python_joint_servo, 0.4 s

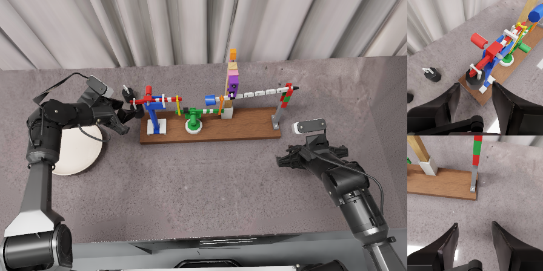R joints 17 63 -62 -11 53 10, 299 -247 181, 65 1 -76, 12 -99 9, 45. L joints 8 94 -88 -40 61 62, 426 215 176, 51 -49 -71, -70 -72 0, 45. Camera 2 9 852, 45 -1 -89, -3 -100 0
right.servo_j([0.296, 1.091, -1.075, -0.186, 0.929, 0.174])
right.gripper.move(0.045)
left.servo_j([0.145, 1.641, -1.534, -0.700, 1.072, 1.082])
left.gripper.move(0.045)

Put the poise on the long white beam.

right.servo_j([0.146, 1.102, -0.992, -0.185, 1.002, 0.254])
right.gripper.move(0.044)
